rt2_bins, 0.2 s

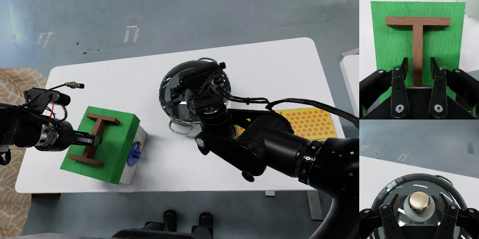R 513 -101 206, 78 30 -55, 36 -93 0, 70. L 321 178 197, 25 -4 -97, -14 -99 1, 43. Camera 166 -195 726, 38 20 -90, 10 -98 -18

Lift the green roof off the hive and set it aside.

0 132 129 120 128 129 128 50 130 128 119 129 127 128 133
